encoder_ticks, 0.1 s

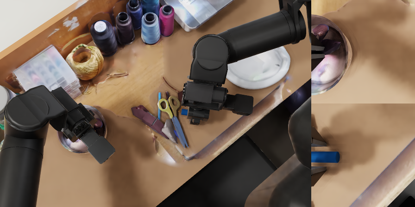R joints -45 -22 80 -90 65 -63 68, 259 -31 14, 0 0 -100, -68 74 -1, 33. L joints -62 50 -82 -83 -41 -47 -62, 403 246 74, 0 0 -100, -8 100 0, 6. Camera 152 205 965, 21 -17 -96, -63 -78 0
1531,1799,2954,1028,2783,1327,2823,33,1347,2617,1110,1106,1582,1517,1346,6

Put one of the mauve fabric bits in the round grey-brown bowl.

1536,1802,2956,1034,2797,1329,2811,33,1347,2617,1110,1106,1582,1517,1346,0
